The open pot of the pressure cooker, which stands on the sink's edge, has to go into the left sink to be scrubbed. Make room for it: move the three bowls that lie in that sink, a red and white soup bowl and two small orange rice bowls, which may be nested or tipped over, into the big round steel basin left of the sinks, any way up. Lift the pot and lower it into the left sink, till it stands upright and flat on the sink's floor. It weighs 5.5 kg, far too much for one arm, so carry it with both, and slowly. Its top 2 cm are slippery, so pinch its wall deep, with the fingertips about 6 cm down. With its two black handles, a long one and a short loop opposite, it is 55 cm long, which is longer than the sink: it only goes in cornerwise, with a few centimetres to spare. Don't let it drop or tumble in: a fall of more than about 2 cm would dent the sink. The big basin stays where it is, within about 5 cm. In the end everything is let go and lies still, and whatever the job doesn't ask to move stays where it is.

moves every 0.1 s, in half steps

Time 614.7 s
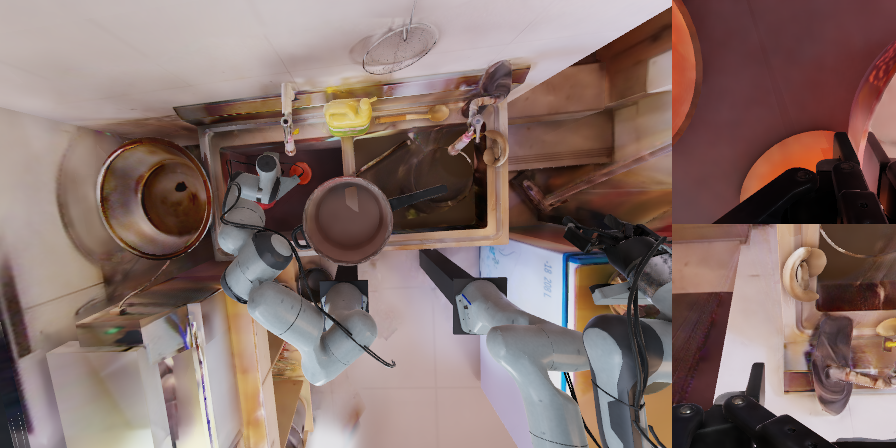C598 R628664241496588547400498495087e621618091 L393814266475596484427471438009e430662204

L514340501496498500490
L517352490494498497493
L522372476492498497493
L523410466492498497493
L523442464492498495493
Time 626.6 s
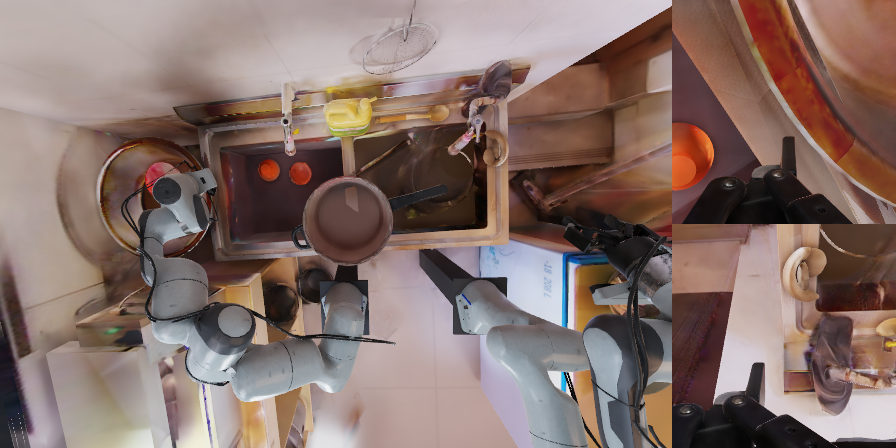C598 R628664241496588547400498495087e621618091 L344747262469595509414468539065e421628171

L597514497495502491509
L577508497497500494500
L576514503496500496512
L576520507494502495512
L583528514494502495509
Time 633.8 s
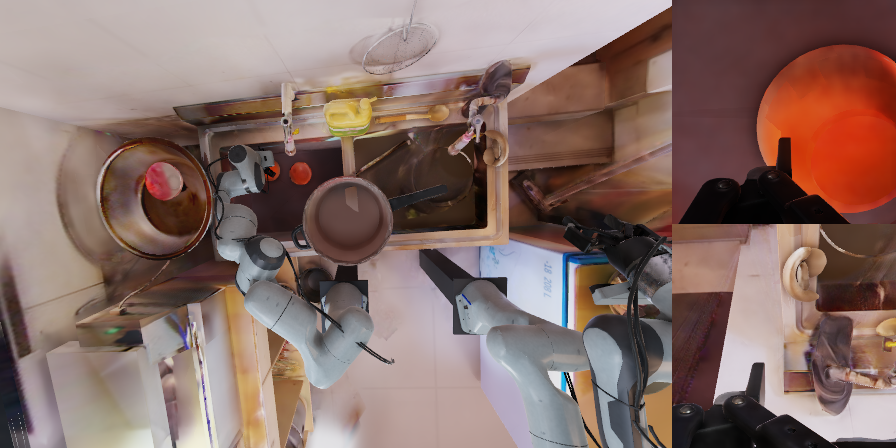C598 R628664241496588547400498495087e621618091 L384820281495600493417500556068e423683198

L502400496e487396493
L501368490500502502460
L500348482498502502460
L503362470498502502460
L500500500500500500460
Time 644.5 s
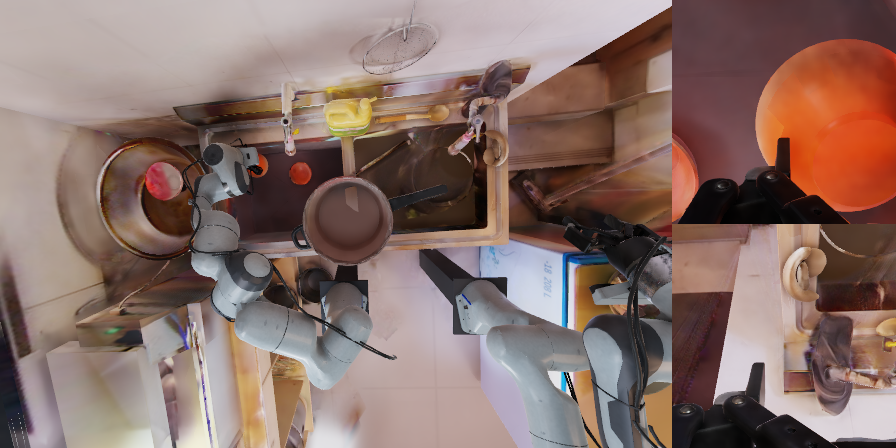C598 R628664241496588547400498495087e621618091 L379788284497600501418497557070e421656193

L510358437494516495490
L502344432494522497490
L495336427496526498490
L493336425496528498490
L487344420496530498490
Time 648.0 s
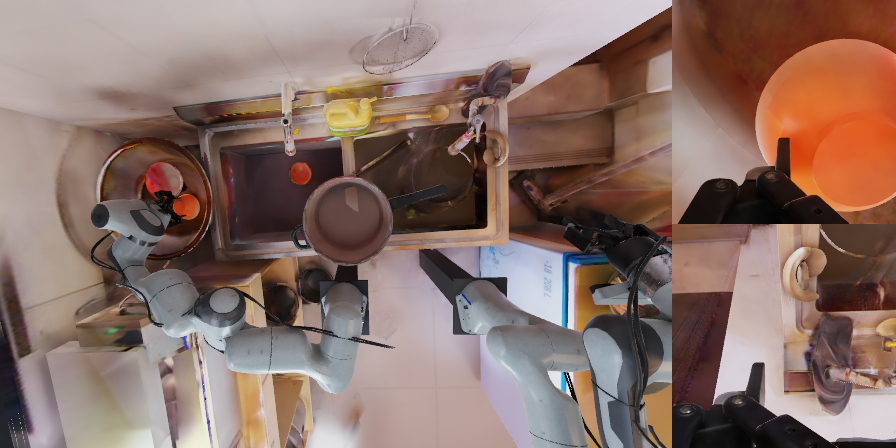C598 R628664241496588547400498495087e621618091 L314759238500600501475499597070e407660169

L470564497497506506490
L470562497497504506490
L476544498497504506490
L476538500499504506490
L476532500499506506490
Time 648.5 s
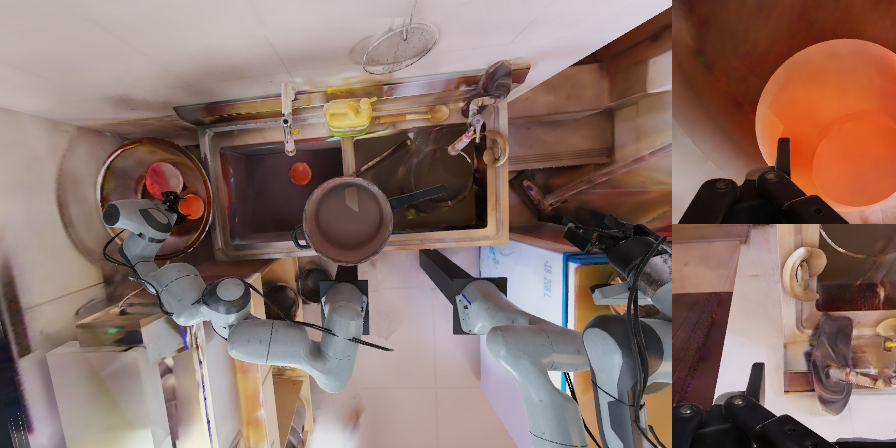C598 R628664241496588547400498495087e621618091 L312771237501600501475499597070e407670172

L478528500499506506490
L480526500499506506490
L482524500497504506490
L482522500497504506490
L484520500497506506490
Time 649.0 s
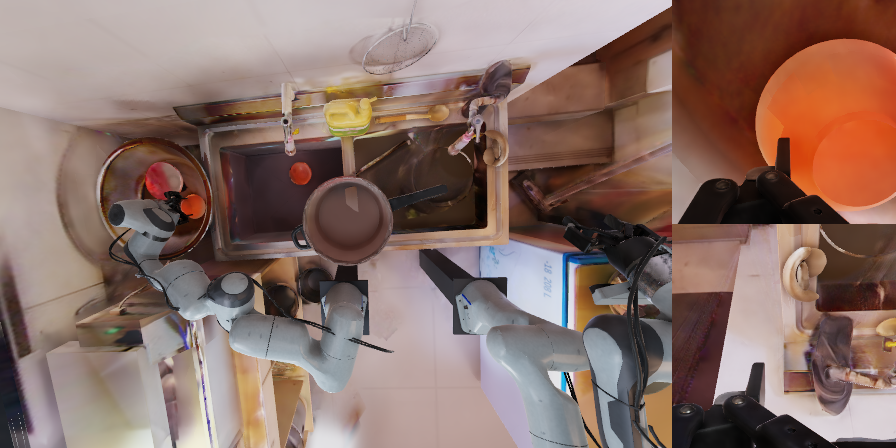C598 R628664241496588547400498495087e621618091 L311775237500600501475499597070e408675174

L486518499497506506490e505524511
L486518497497506506490
L486510497497504506518
L486504499499504506518
L486500501499504506518
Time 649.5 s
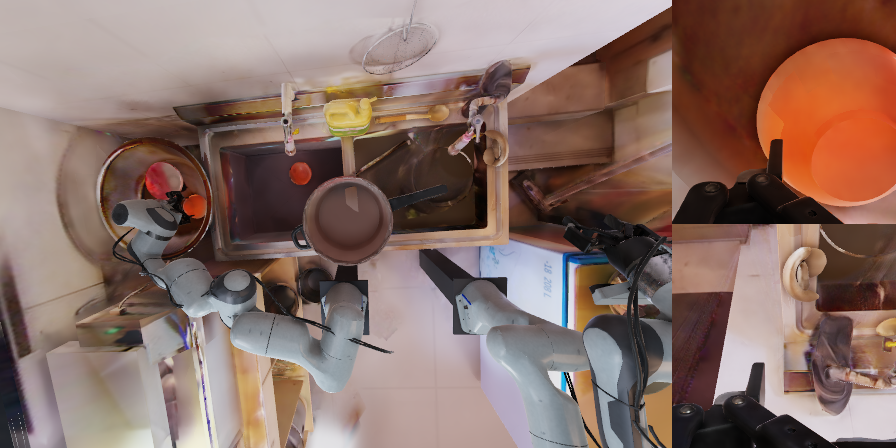C598 R628664241496588547400498495087e621618091 L311778237500600501475499597082e408678175

L486500501499506506511
L488500501499506506500
L488500501500506504500
L490502503500504504500
L492502503
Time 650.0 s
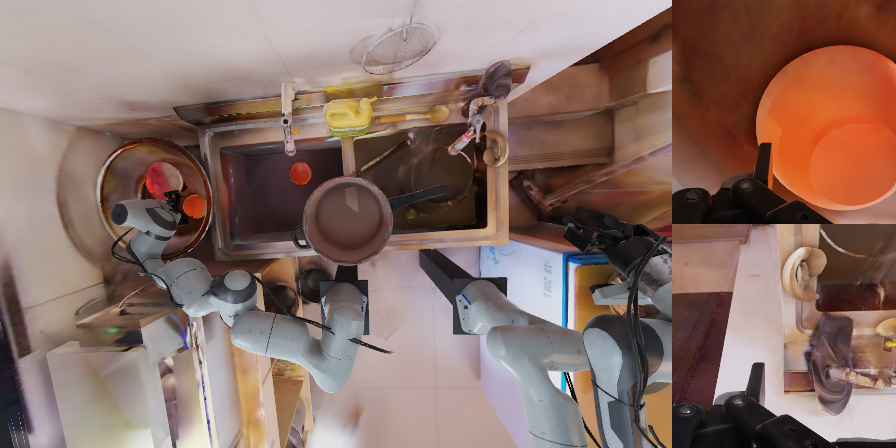C598 R628664241496588547400498495087e621618091 L309778237499600501477499597088e408679175

L496504502
L496504500
hold
hold
hold
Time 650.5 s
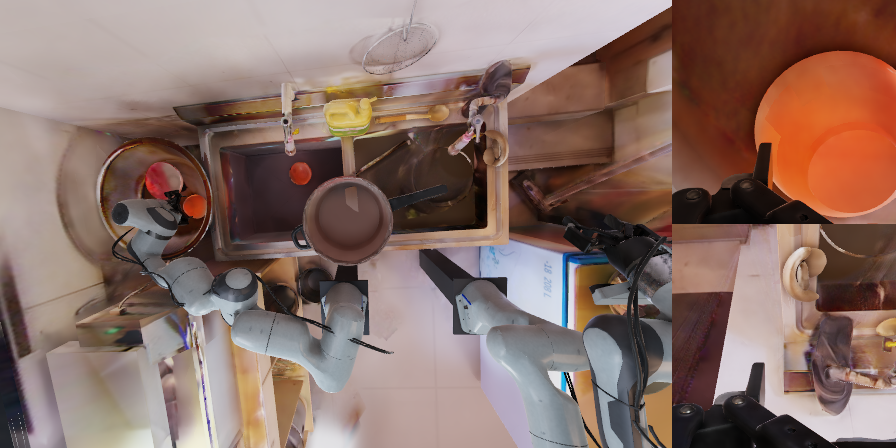C598 R628664241496588547400498495087e621618091 L309778237498600501477499597088e409679175

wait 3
L502482500
L504464500
L510424501498492498500
L520388502497484494500
L544358504495470487500
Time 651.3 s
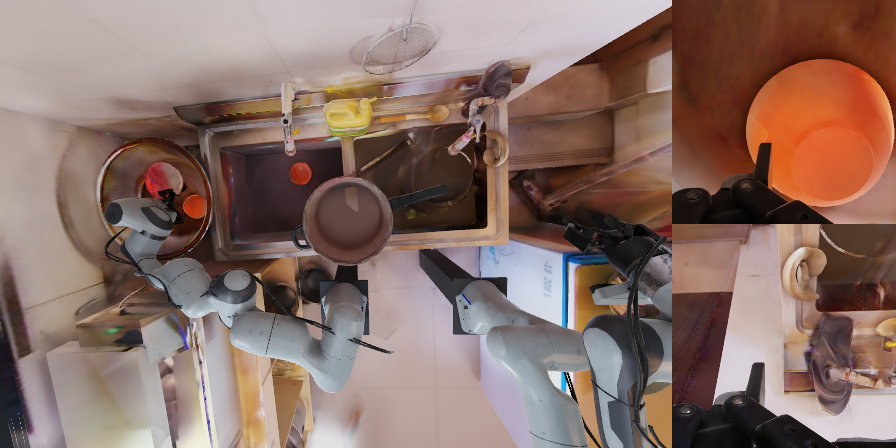C598 R628664241496588547400498495087e621618091 L307770239495600501474498597088e409675175

L568344502494458481500
L598350503492452477500
L622362504490450475500
L634396503490454477500
L639424501490458479500
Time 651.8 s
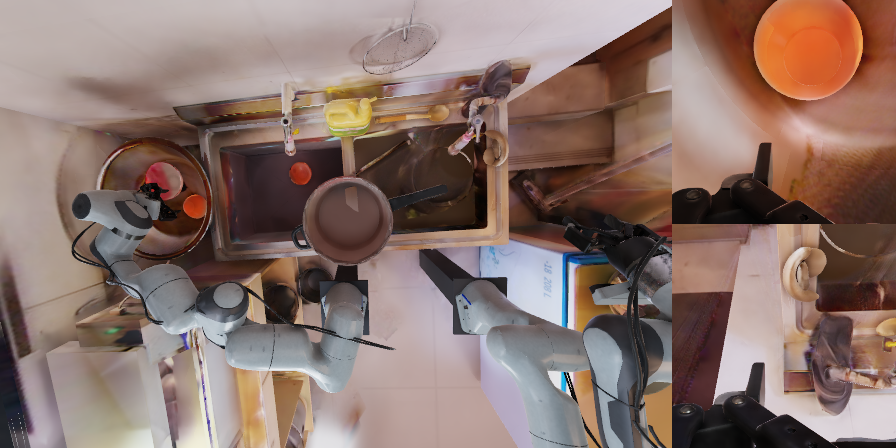C598 R628664241496588547400498495087e621618091 L317746245502600500450501586088e410656174

L639444497490460479500
L612464484492470481500
L612474484492472483489
L618478487492470483489
L629478496492466481492
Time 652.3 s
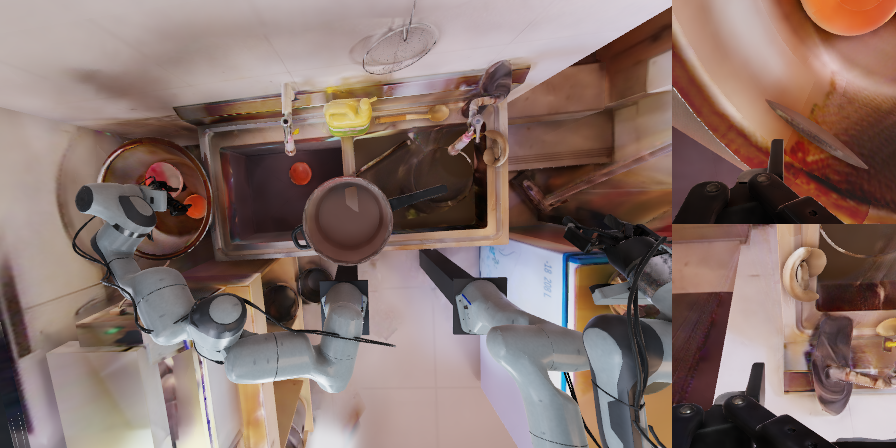C598 R628664241496588547400498495087e621618091 L332741248509600498436507576076e412645171

L607480494493474485500
L607486494493472487492
L611492496493470487492
L623500500495466487494
L601498495495472489500
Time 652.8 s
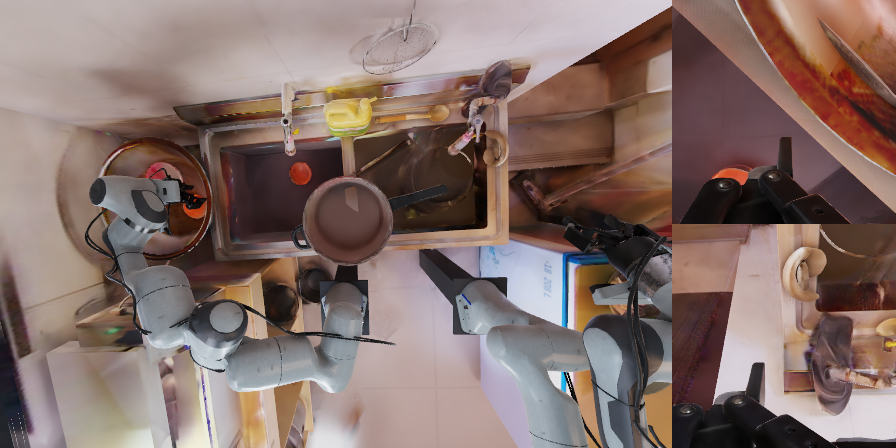C598 R628664241496588547400498495087e621618091 L347741252515599497425513565068e415638170

L601504493495472489492
L605508494495468489492
L615516499495464487494
L597510493495472489500
L597516493495472489492
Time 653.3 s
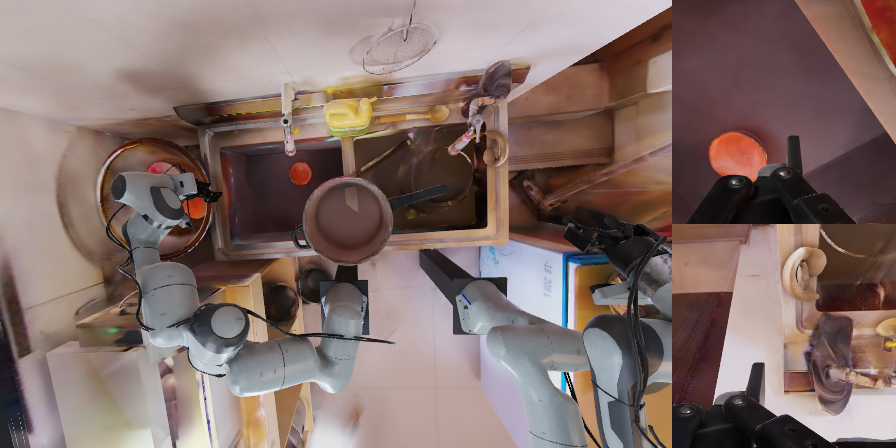C598 R628664241496588547400498495087e621618091 L360746256520598499417518553060e416635170

L597520495493468489492
L606528500493464487493
L589518496495472489500
L591524499495472489492
L590528500493468489492
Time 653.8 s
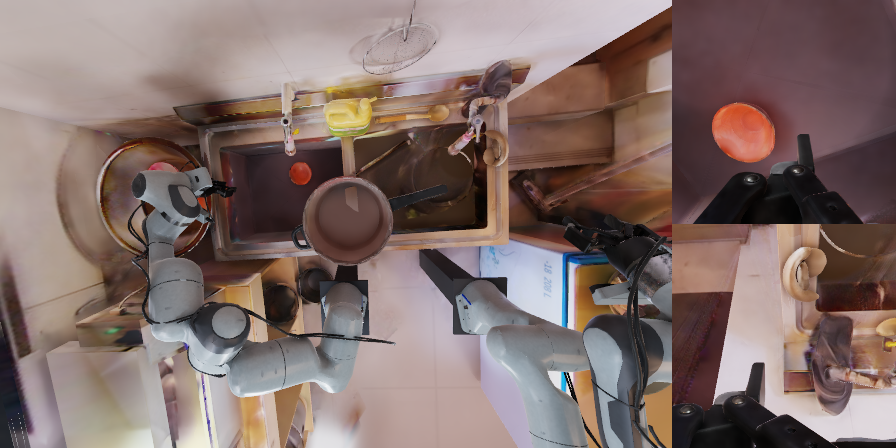C598 R628664241496588547400498495087e621618091 L372752259525597501411522540047e417634171

L598536505493464489495
L580526500493472491500
L578536501493472491500
L578544503493468489500
L583556510493464487500
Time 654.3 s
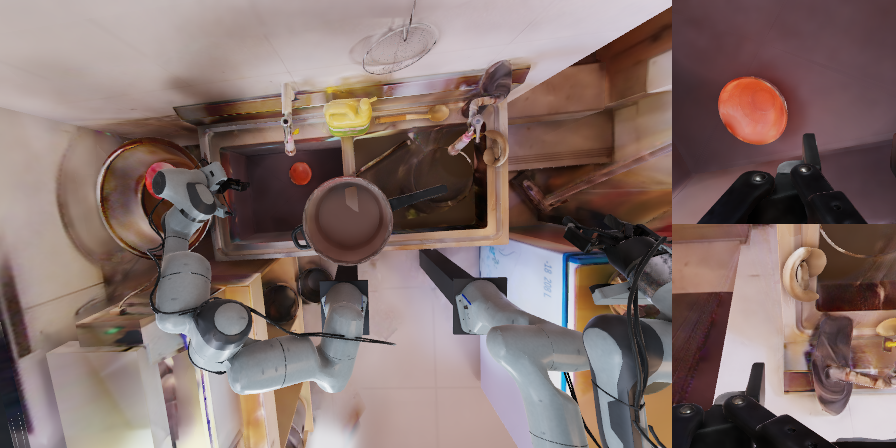C598 R628664241496588547400498495087e621618091 L383760263528596503407526525044e418635173

L570544505493470489500
L570552509493470489500
L567556512493468487500
L573564515493464487500
L561550510495470487500
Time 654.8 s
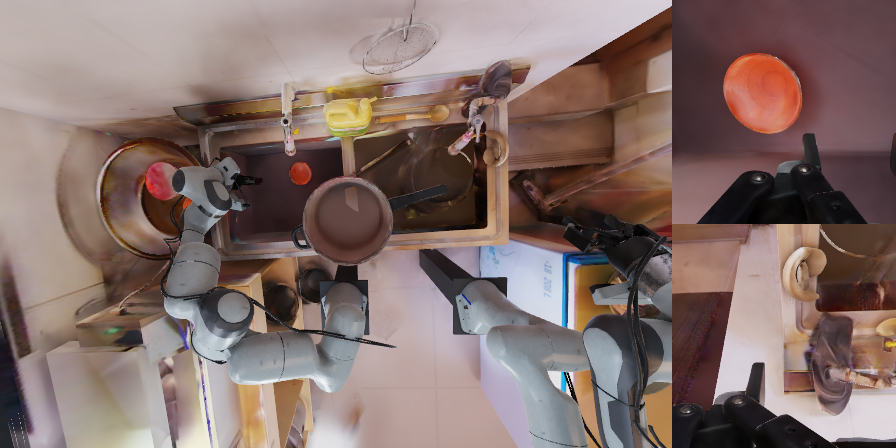C598 R628664241496588547400498495087e621618091 L392770267531595505405531510044e417639177

L559556510495470487500
L557560511493466487500
L561570514493462487500
L551554511493470489500
L551560511495476489500
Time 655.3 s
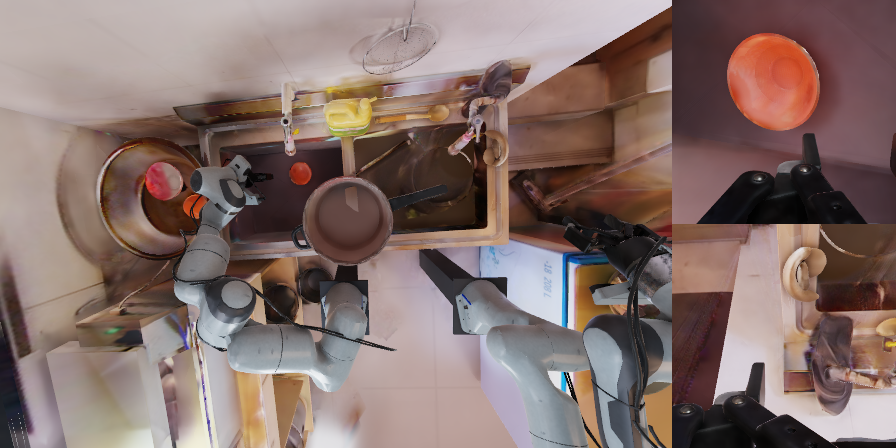C598 R628664241496588547400498495087e621618091 L400783270535593508406535495044e416646181

L547564512495478491500
L547574516495478491500
L539558514497480492500
L535558513497484492500
L529552509497488494500
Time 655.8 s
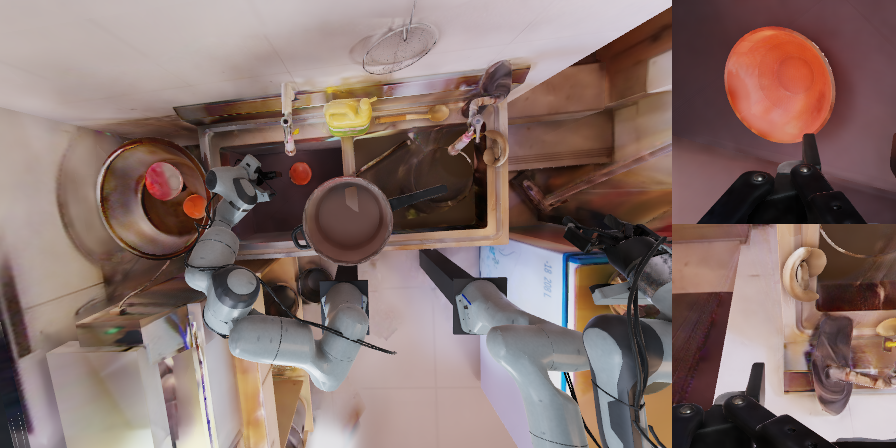C598 R628664241496588547400498495087e621618091 L406795272536593510408537489044e415654185

L526548506497490494500
L525544508496490496500
L523538508498490496500
L520526506498492496500
L518520502496492496500
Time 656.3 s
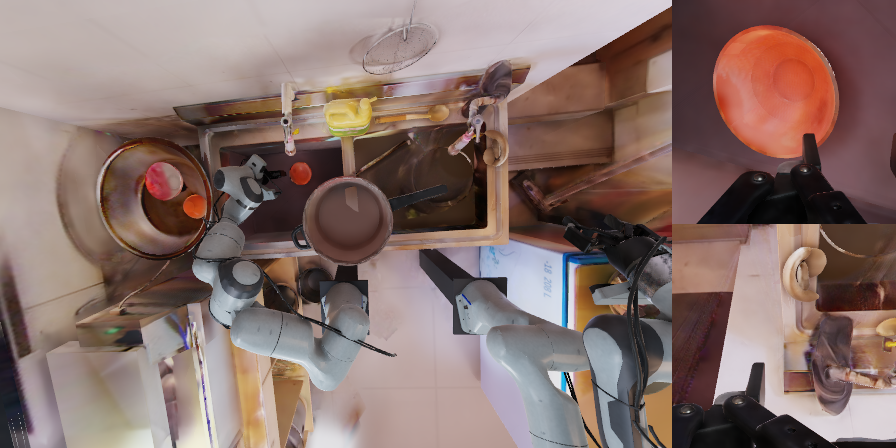C598 R628664241496588547400498495087e621618091 L408803274536593510408537488044e416660188

L516516502496492496500
L516516500496492496500
L516516500498492496500
L516518500498492496500
L516516500498492496500
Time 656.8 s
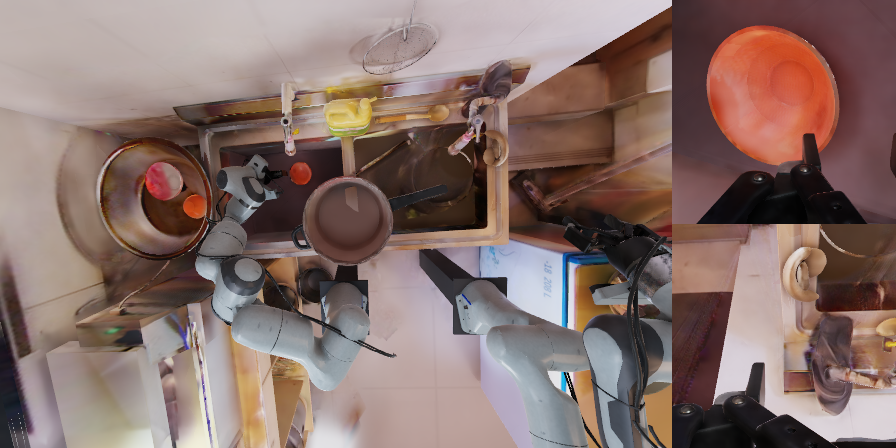C598 R628664241496588547400498495087e621618091 L409806274536593510408537487044e416663188

L516510500496494496500
L514504499496494498500
L512498499496494498500
L512496497496494498500
L512496497496494496500
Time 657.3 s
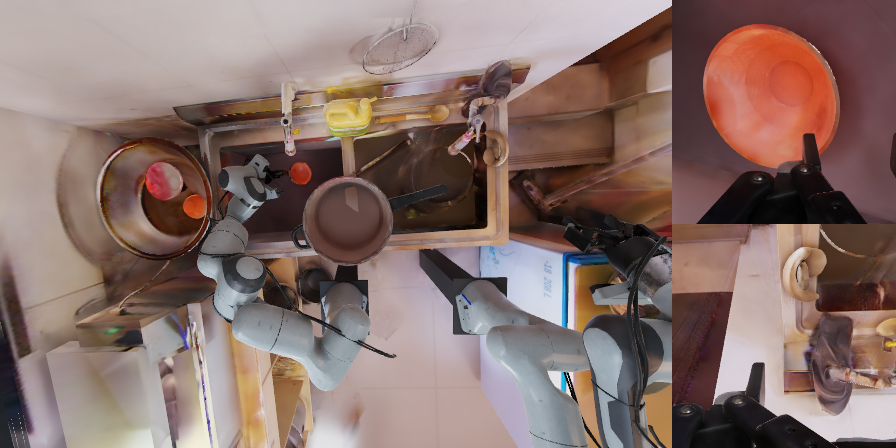C598 R628664241496588547400498495087e621618091 L409807275536593510408537487044e416664189

L511496495496494496500
L511496495496494496500
L511496495498496496500
L511496495
L509496493
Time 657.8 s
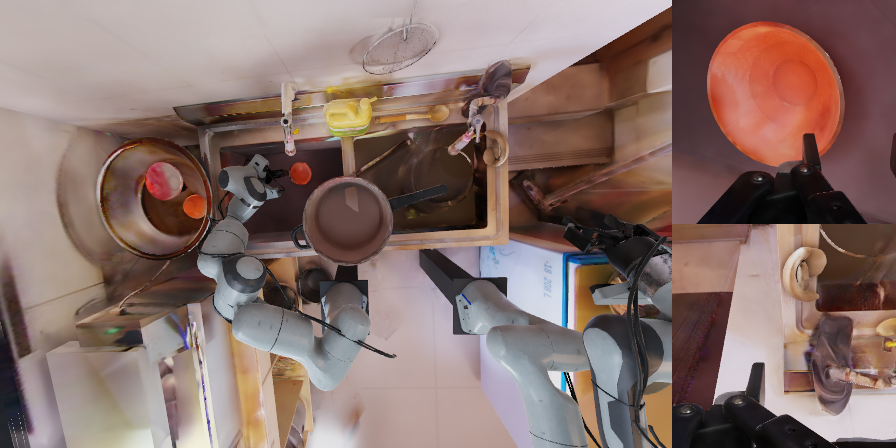C598 R628664241496588547400498495087e621618091 L410807275537592511409538485044e416664189

L507496495
L505496494
L502496496
L500494496
L498494498
L498494498
L498494498
L498494498
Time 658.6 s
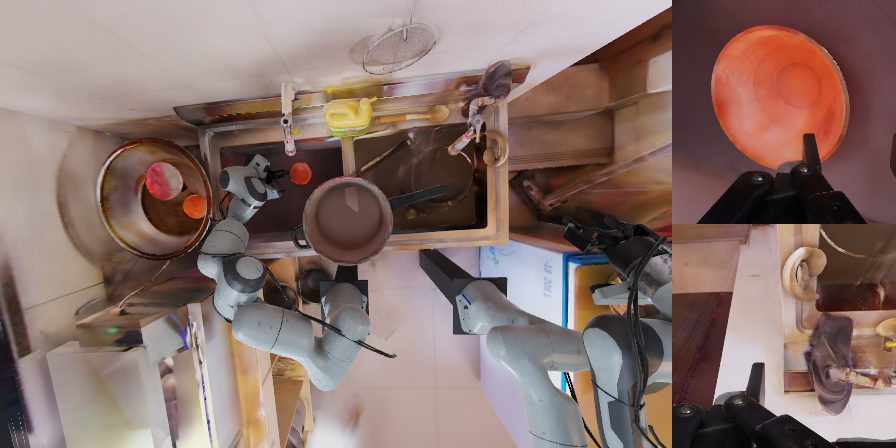C598 R628664241496588547400498495087e621618091 L411807274538592510409539485044e416664189

L500496498
L500496498
hold
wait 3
L508518501
L514534503
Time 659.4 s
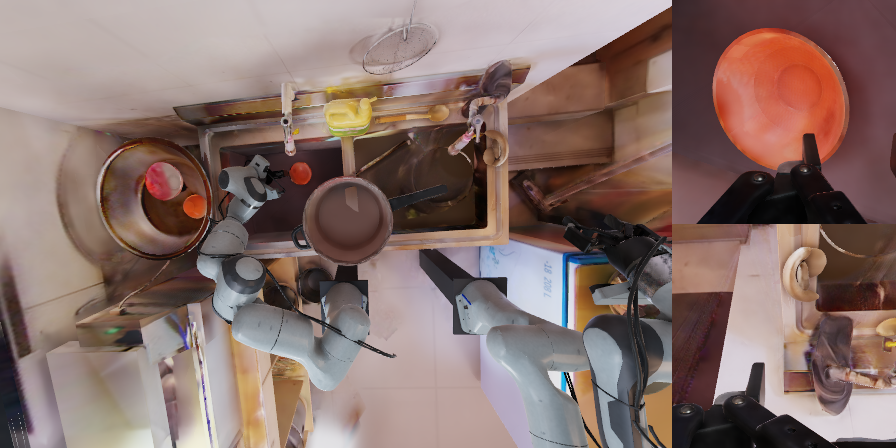C598 R628664241496588547400498495087e621618091 L411807274538592510409539485044e416664189

L520558506
L525580510
L523590514
L516592522
L504572524503498506460
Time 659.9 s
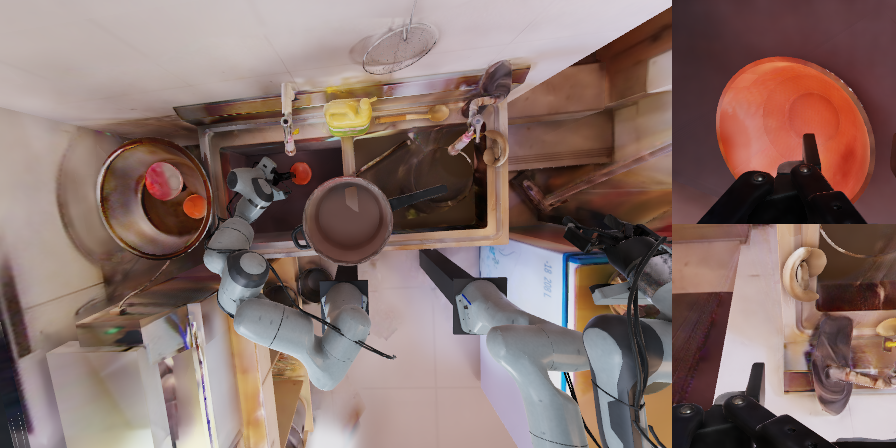C598 R628664241496588547400498495087e621618091 L417816272540591508410541484042e417669191

L494554526505498507460
L486536525505498507460
L482528522505498507470
L482524520505500507481
L486526519503500506491
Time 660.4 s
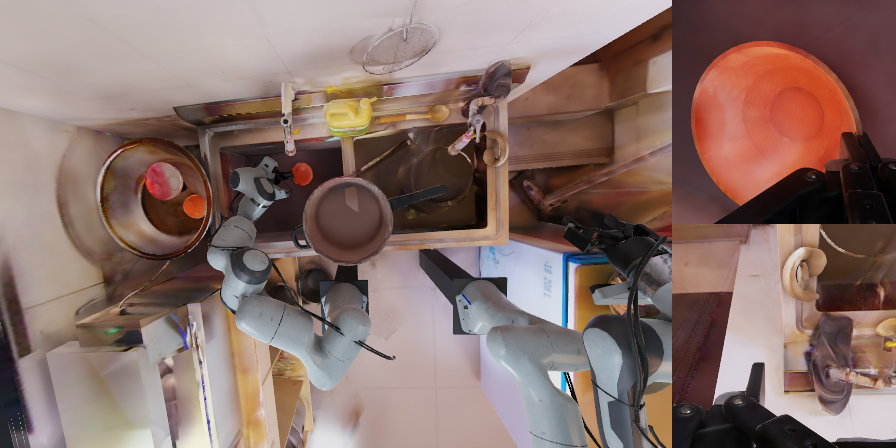C598 R628664241496588547400498495087e621618091 L417818274540591509410541484003e417672192

L491526515503500506500
L495526510
L496524504
L496524500
L496524498
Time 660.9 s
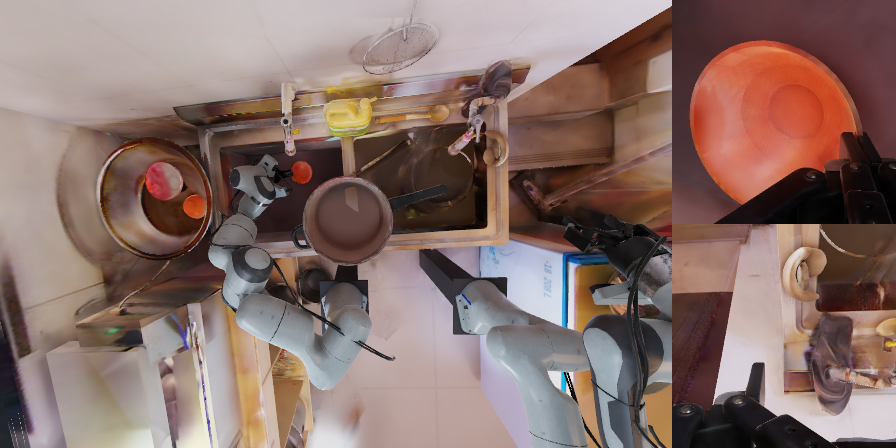C598 R628664241496588547400498495087e621618091 L416818276539592510410540484003e418672192

L496524496
L496524496
L491506493
L487488493
L472448481
L456410472
L444376455
L443350440
L460362436496504496497
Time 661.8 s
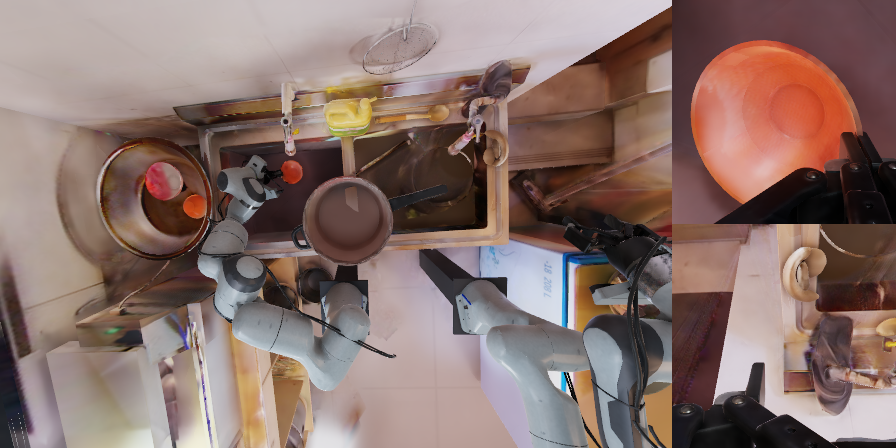C598 R628664241496588547400498495087e621618091 L405806274535593513409537483003e416665188

L478382436494504495497
L501420448495504493497
L520450460497504494497
L529468471497506494497
L528476477497504494497
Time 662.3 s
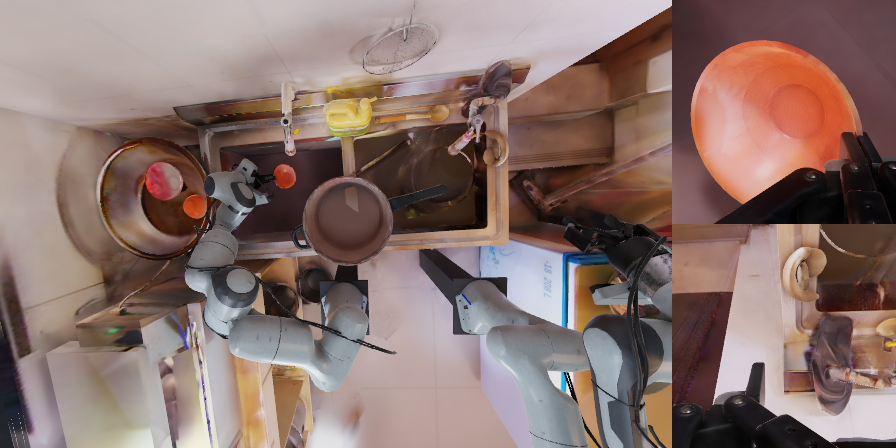C598 R628664241496588547400498495087e621618091 L401797269535593512408537483003e414655183

L522476480499504494497
L518474482499504494497
L514474483
L507480485
L503488490
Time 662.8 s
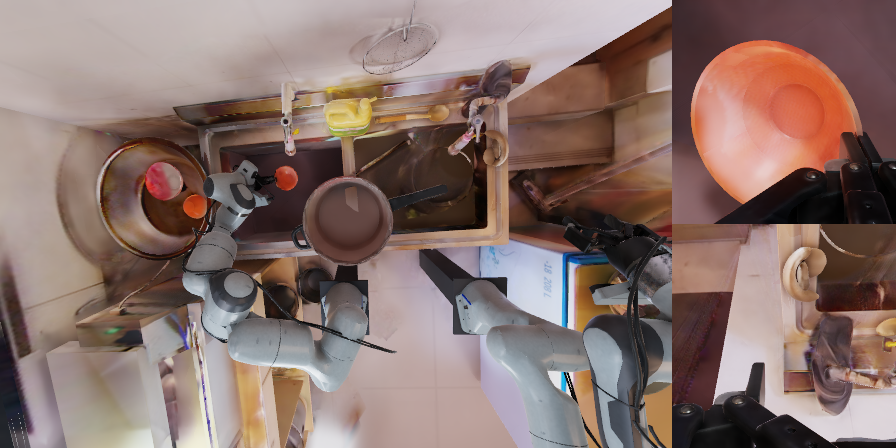C598 R628664241496588547400498495087e621618091 L403794268537592511409539485003e414653182

L503496494
hold
L502504502
L500504504
L497504506
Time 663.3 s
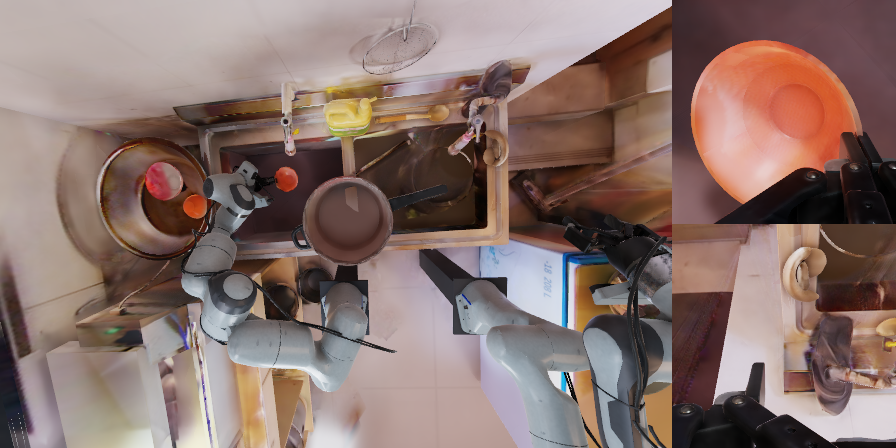C598 R628664241496588547400498495087e621618091 L404793266538592510409539485003e414651181

L497504506
L497504506
L497504506
L497504506
L497504506
L488490499
L479476492500498500497
L462450476500484500497
L449426461500470500497
L441408446498458500497
L440398436496450500497
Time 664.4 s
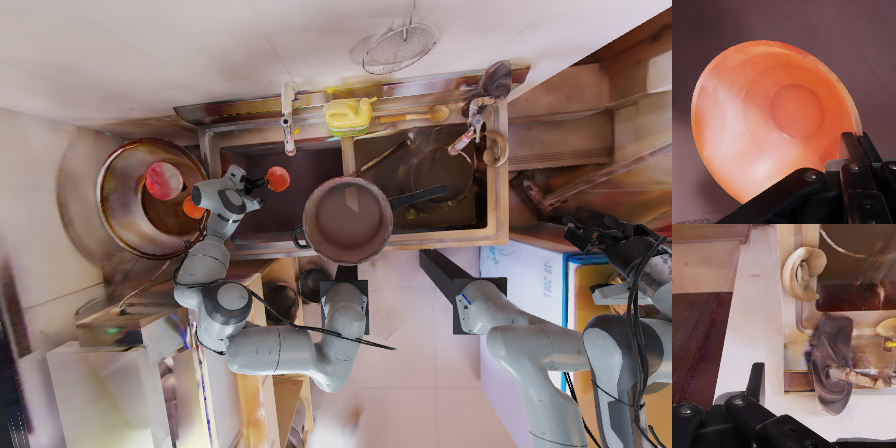C598 R628664241496588547400498495087e621618091 L395785264537591517413541473003e414646176

L442398432496446502497
L446400433496444504497
L448404435496444504497
L448408437496444504497
L444408438496442504497
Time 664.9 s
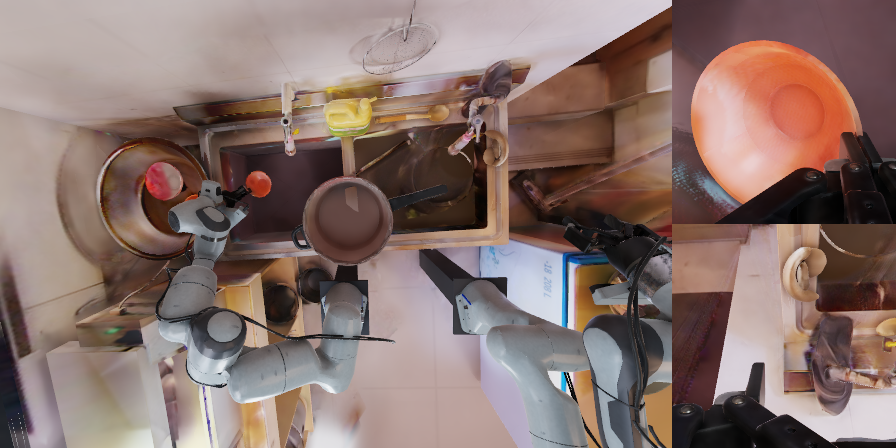C598 R628664241496588547400498495087e621618091 L382768255531591528426541447003e416632165

L440410438496442504497
L437410440494442501497
L435412442494442501497
L433412445496442502497
L433414447496442504497
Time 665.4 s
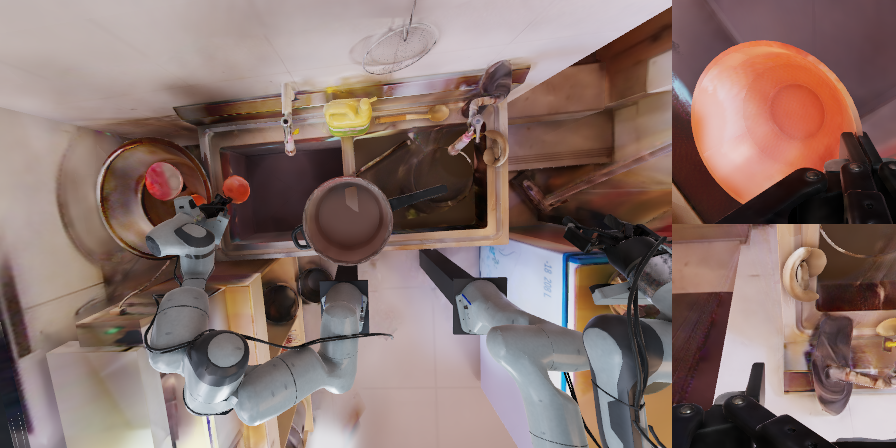C598 R628664241496588547400498495087e621618091 L368752246521591536449542425003e422621158

L428416449496442504497
L426418451496440504497
L420422450496440502497
L416428450494440501497
L414436454496442502497
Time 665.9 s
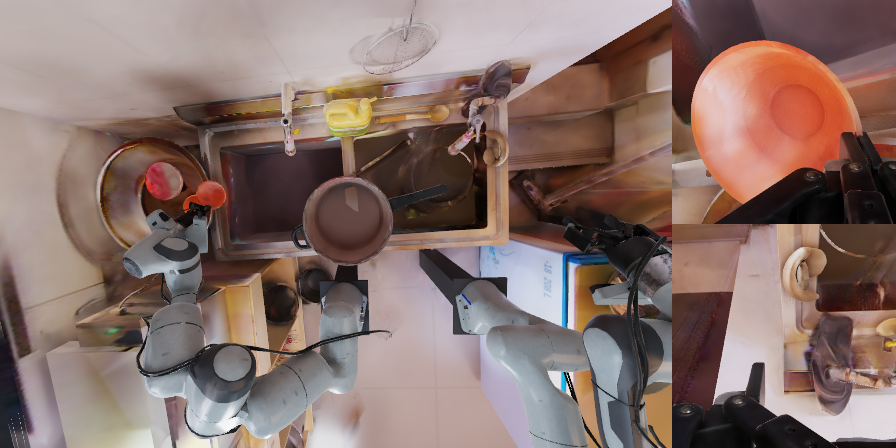C598 R628664241496588547400498495087e621618091 L353737238509591540477541412003e428614155

L411442459496446502497
L425454469498456504497
L420464472498456504497
L416470474498454502497
L422476479498458502497
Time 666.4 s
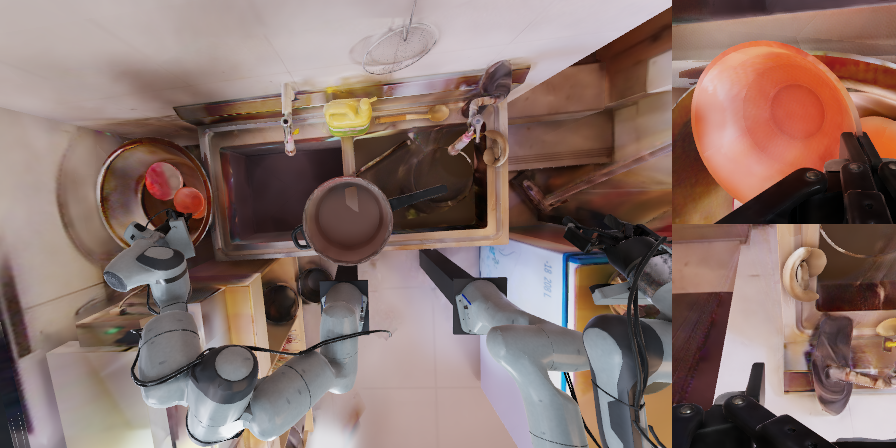C598 R628664241496588547400498495087e621618091 L341730233499591540498540409003e430613154

L416484476498458502497
L408494473498456502497
L414502478498460504497
L408520477500458504497
L404536477500456504497
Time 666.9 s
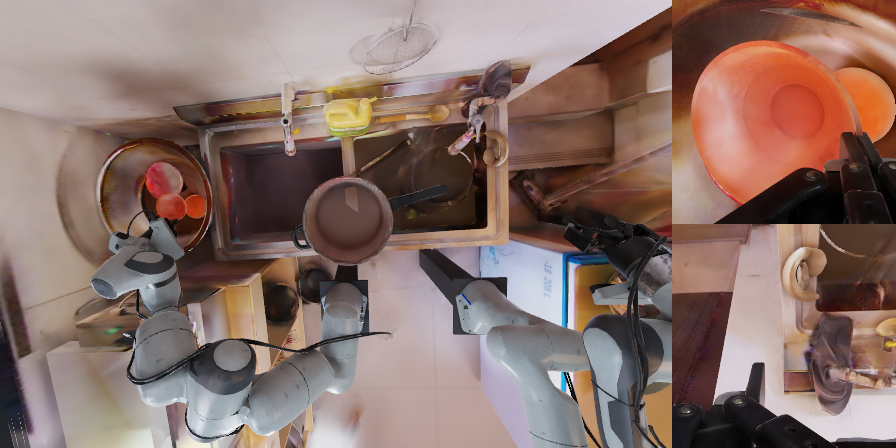C598 R628664241496588547400498495087e621618091 L327728227490592538521540411003e428615156

L414540480498460504497
L412552480498458504497
L409560481498456504497
L419554484498460504497
L419564484498460504497
